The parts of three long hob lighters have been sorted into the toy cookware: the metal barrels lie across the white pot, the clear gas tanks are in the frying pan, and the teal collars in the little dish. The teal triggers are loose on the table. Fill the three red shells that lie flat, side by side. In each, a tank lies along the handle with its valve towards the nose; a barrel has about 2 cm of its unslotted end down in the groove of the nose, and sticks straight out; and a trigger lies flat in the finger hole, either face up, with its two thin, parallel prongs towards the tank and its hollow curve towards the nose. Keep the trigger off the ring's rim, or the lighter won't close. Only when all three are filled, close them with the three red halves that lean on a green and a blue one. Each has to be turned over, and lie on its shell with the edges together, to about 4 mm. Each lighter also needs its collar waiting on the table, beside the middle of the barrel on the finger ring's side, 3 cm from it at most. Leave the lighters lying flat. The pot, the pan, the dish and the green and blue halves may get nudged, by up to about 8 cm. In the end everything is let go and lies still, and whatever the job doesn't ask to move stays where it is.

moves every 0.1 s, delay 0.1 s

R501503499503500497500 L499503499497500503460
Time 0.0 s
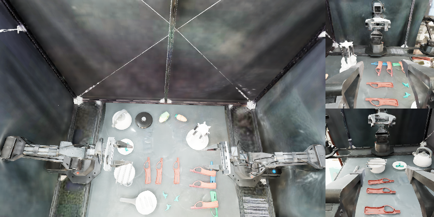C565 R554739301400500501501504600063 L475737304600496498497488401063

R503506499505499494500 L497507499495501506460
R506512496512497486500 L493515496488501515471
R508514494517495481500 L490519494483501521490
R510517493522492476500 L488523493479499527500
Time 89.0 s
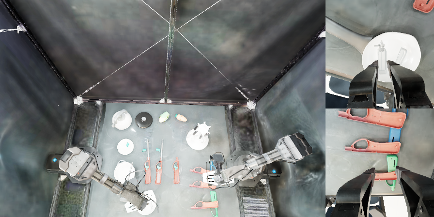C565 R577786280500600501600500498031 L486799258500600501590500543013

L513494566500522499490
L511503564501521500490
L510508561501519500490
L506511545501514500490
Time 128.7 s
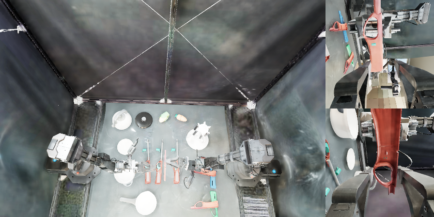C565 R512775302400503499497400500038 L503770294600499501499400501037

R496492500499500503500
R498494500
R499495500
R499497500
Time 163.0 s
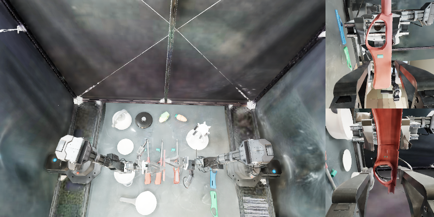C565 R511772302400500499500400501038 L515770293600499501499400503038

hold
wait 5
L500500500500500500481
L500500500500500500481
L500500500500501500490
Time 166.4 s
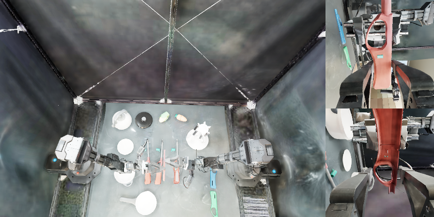C565 R511773303400500500500400501048 L515770293600499500499400503028

hold
hold
hold
R509499500 L491502500
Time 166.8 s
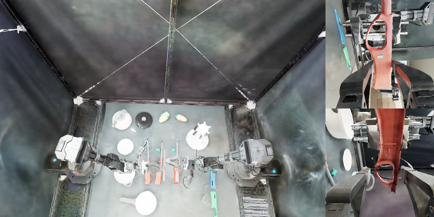C565 R511773302400500499500400501047 L515770293600499500499400503028

R518499500 L482502501
R528498498499500497500 L476505501500501505490
R535499497498500494500 L475507500500502508490
R539501494497499484500 L486514500499503517490
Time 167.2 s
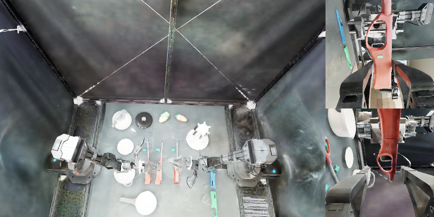C565 R518772302400503500497400501047 L509769294600502500502400503028

R541503490495498476500 L496521500498503525490
R543506488494498469500 L506525501497502532490
R544509487494498466500 L512524503498501535490
R545512486494498464500 L514524503499501536490
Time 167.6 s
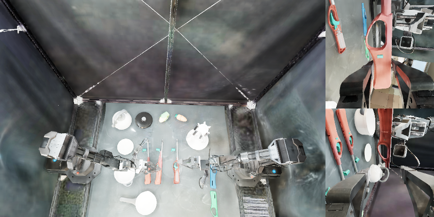C565 R533773299406535497465407506047 L510777292593535495536407506028

R544512486495498464500 L515524503499501536490
R542510486496498464500 L515525503500501536490
R541509488498498464500 L515527504501501536490
R541510488499498464500 L514528504504501537490
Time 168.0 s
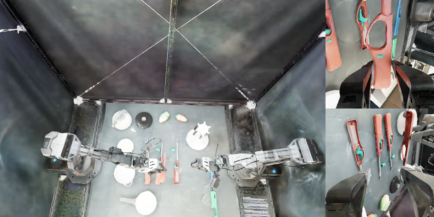C565 R550778295431572493428431509047 L515785292570571492571430506028

R542510487499498464500 L514527504504500537490
R542512486501498464500 L514527505505500537490
R541513486502498464500 L514526506505499536490
R539514487503497466500 L512526506506498534490
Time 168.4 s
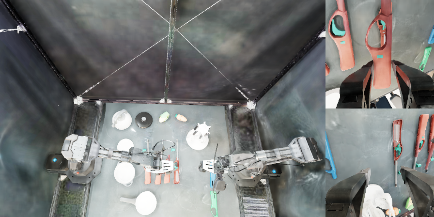C565 R566783291467594493406468507047 L520794292533594495594467502028

R536513489504496469500 L511523506506498531490
R526509492504497477500 L508516505505498523490
R517506494503498484500 L505510503504498516490
R508503497502499491500 L503504502502499508490
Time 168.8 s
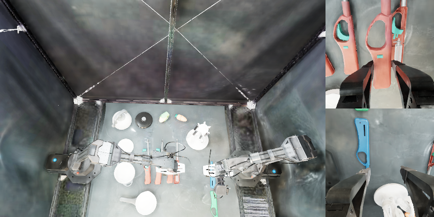C565 R578786289496600497400496504047 L523801293504600500600496502028

R502502498501499496500 L501501502501499504490
L500497502
R498500498 L499498501
R498500499 L500498501
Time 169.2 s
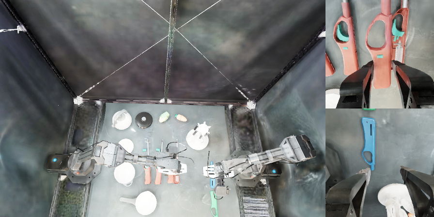C565 R579786289499600497400499504047 L524801293501600500600499502028

R499501498 L500498502
hold
hold
hold
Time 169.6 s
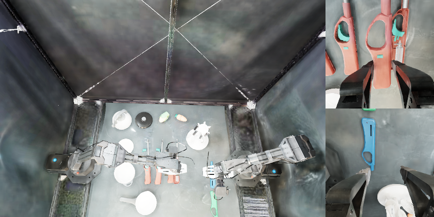C565 R578787288499600497400500503047 L523801293500600501600500502028

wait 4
L509504502
L517507501
L520511502499499501490
L519512501
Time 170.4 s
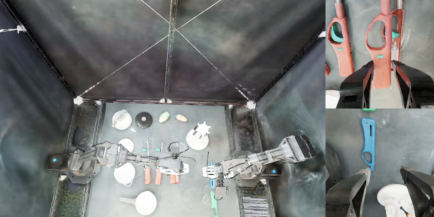C565 R578786288500600497400500503047 L528803293500600501600500503028

L514514501
L511513500
L508512499
L505512500
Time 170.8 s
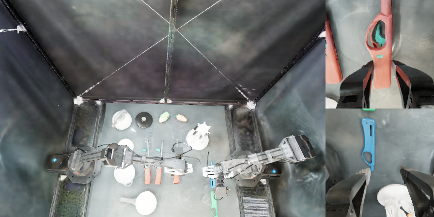C565 R578786288500600497400500503047 L532808294499600500600501504028

L503510500
L502508500
L501505500
L501503500
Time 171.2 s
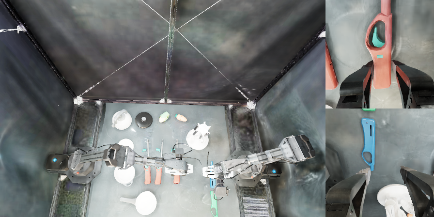C565 R578786288500600497400500503047 L533811294499600500600501504028

L500502500
L499502500
L499501499
L498501500
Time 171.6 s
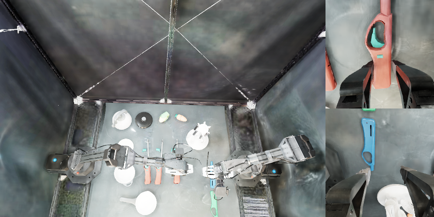C565 R578786288500600497400500503047 L533812294500600500600500504028

L498501500
hold
hold
L498501500
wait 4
L499499499500501500490
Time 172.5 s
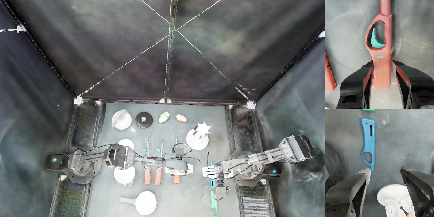C565 R578786288500600497400500503047 L533812294500600500600500503028

L499498497
L500498497
L500498497
L499499497
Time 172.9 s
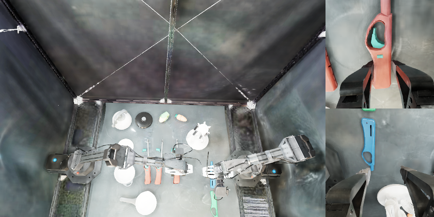C565 R578786288500600497400500503047 L533812294499600500600501503028

L500499497
L500499497
L500499496
L500499498
L500499498
L500498499
hold
L500499499500501500514
L500498499500501500510
L501499499500501500507
L501499499
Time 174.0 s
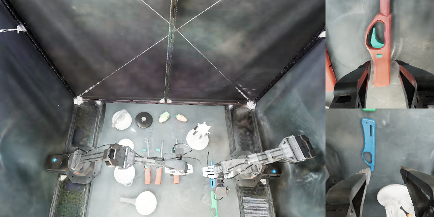C565 R578786288500600497400500503047 L532812294499600500600501502038

L502499499
L502499499
L502490499
L501481500
L494471499
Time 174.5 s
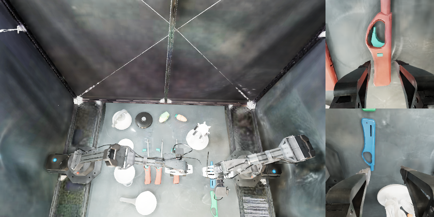C565 R578786288500600497400500503047 L532811294498600500600502502038

L488464498500499498500
L467464494500497498500
L447470493500495500500
L433474492500495500500
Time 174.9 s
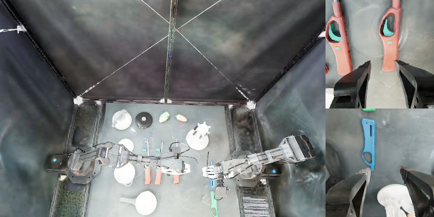C565 R578786288500600497400500503047 L522799292499600500600501504038

L426477491501495500500
L421482491501495500500
L420484491501496500500
L420489493
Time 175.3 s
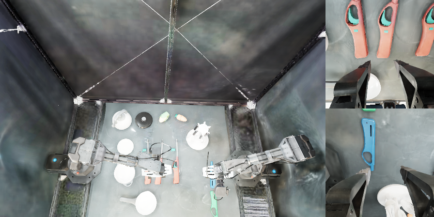C565 R578786288500600497400500503047 L496789287501600500600499509038

L420490493
L420494492
L419497492501501502500
L424499493501503502500
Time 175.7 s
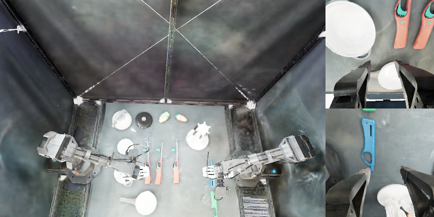C565 R578786288500600497400500503047 L469784283503600500600498510038

L429501495501505502500
L447505497502504503500
L463507499502503503500
L480509502502501504500
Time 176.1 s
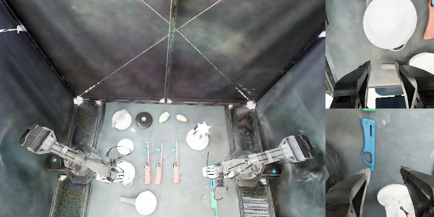C565 R578786288500600497400500503047 L450782280504600499600496503038

L490509503502500504500
L495509503502499504500
L497509502502499504500
L497509502502499504500
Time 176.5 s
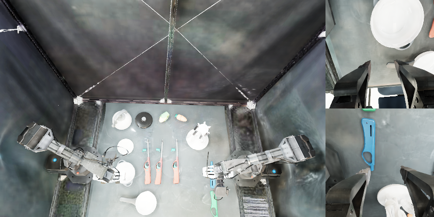C565 R578786288500600497400500503047 L448781280504600499600496503038

L497509503502499504500
L497507502502499503500
L499505502
L499503501
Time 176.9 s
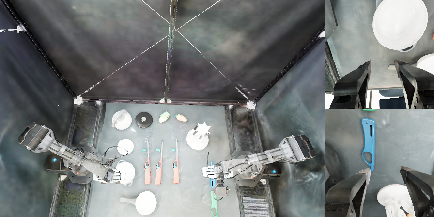C565 R578786288500600497400500503047 L448783281501600500600499503038

hold
hold
hold
hold
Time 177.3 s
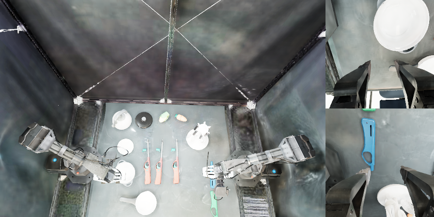C565 R578786288500600497400500503047 L447784281501600501600499503038

hold
hold
hold
hold
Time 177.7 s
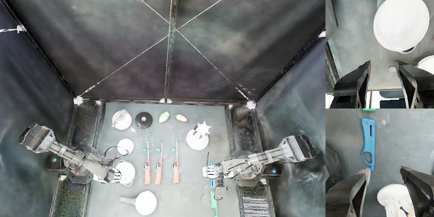C565 R578786288500600497400500503047 L447784281501600501600499503038

hold
hold
hold
hold
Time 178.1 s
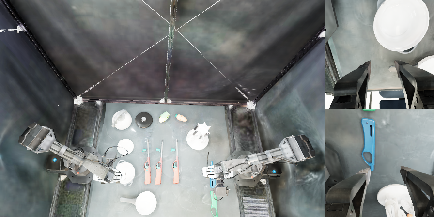C565 R578786288500600497400500503047 L447784281501600501600499504038

hold
hold
hold
hold
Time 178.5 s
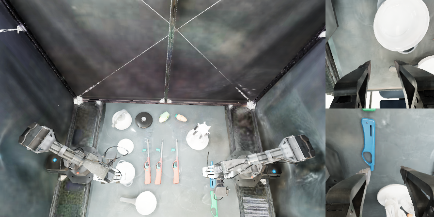C565 R578786288500600497400500503047 L447784281501600501600499503038

done
